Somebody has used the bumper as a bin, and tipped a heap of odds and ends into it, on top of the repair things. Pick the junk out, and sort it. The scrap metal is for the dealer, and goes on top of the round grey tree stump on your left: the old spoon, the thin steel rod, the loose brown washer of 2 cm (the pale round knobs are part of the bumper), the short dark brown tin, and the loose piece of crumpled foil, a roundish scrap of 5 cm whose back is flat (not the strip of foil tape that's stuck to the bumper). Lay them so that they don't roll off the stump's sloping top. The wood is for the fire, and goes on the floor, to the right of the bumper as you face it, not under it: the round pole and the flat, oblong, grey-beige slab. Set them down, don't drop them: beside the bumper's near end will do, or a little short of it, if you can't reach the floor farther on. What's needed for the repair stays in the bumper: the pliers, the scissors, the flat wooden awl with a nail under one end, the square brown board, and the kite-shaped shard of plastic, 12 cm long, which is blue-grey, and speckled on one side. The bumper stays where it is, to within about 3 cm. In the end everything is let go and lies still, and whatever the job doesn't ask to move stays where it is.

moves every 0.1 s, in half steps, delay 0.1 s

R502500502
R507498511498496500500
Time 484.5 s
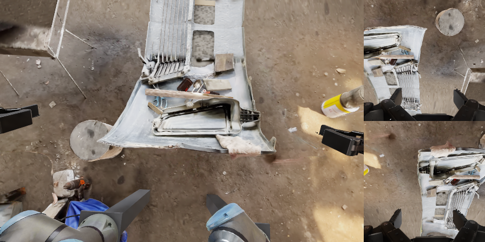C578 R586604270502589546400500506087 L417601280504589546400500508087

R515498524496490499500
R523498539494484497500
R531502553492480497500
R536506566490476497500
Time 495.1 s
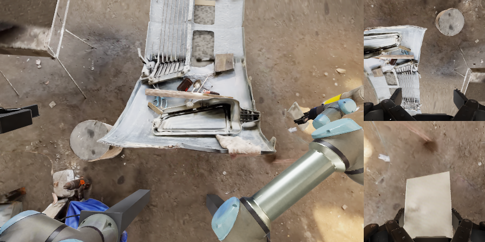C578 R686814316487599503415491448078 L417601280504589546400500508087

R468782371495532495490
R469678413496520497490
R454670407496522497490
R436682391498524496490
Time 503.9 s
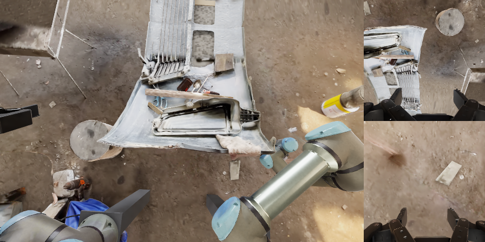C578 R640824277500600500418500443071 L417601280504589546400500508087

R533380558500476498493
R533380558500474500500
R527382559500474500500
R524380562500474500500
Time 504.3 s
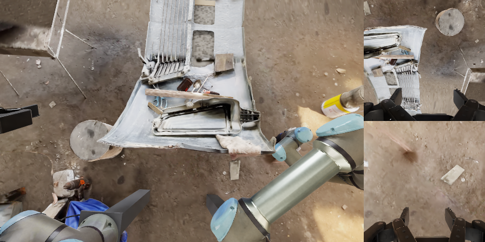C578 R646803287499600499427499431064 L417601280504589546400500508087

R516382565502474498500
R512382565502474498500
R502384568500472500494
R497384571500472500494
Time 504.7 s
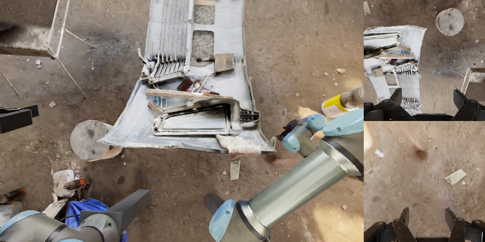C578 R648782299500600500440500420064 L417601280504589546400500508087

R491386576502474504494
R485388576503478506500
R474390580503478510500
R466394581503478510500
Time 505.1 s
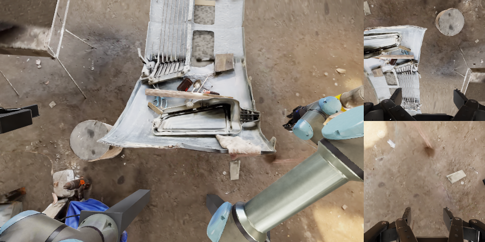C578 R645762312496600500453498412058 L417601280504589546400500508087

R458398582505478509500
R452402585505480509500
R444408584505480509500
R438412584503480510500
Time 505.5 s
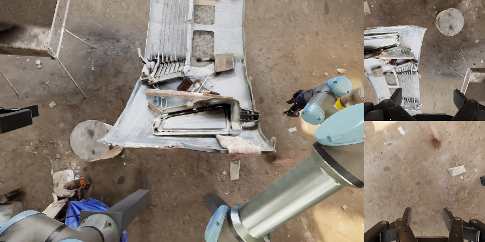C578 R637745327489599502465498407058 L417601280504589546400500508087

R434414585503478510500
R432414585503480510500
R432414585505480509500
R432414583505480509500
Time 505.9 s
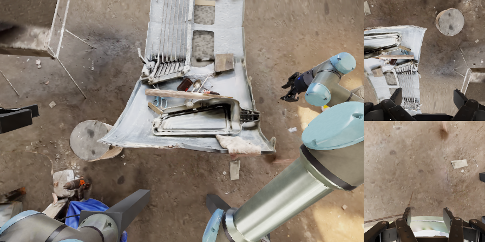C578 R625730341483599501477497403058 L417601280504589546400500508087

R437420578505480509500
R440426572503482510500
R455442556503486508500
R463458543503490506500
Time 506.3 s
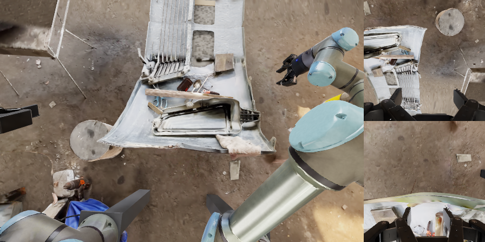C578 R614716355477597502488499401058 L417601280504589546400500508087

R480482521
R489494509
hold
hold
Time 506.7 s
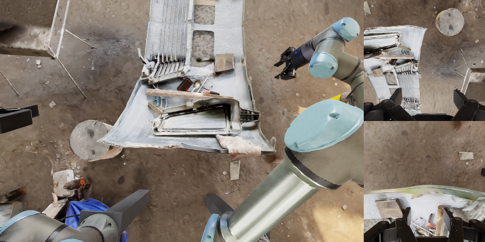C578 R612714357476597502490499400058 L417601280504589546400500508087

R475512507494498501500
R406542526484498500500
R312582541468498498500
R227618540457496493500
R305584522469496496500
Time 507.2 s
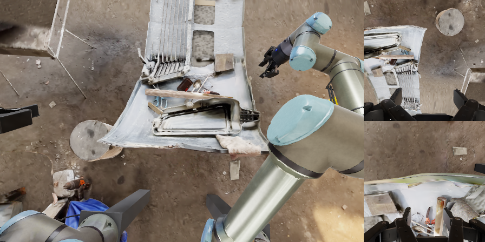C578 R584726363477596485491483402058 L417601280504589546400500508087

R284594500467496490500
R255604474462494483500
R281592477468494484500
R313580455473494481500
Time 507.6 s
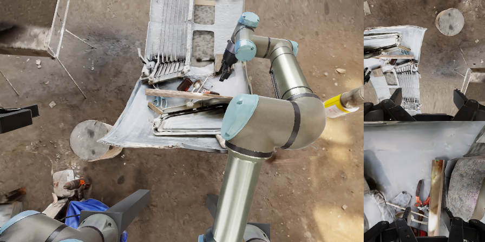C578 R541745360486592463492462408058 L417601280504589546400500508087

R334570448479494480500
R332570446479494480500
R428532473491496491500
R483508494
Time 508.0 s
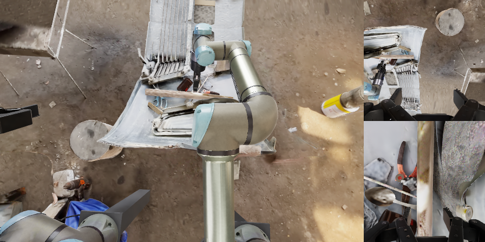C578 R518755353496588453491453412058 L417601280504589546400500508087

hold
hold
hold
R500534486
R507594459
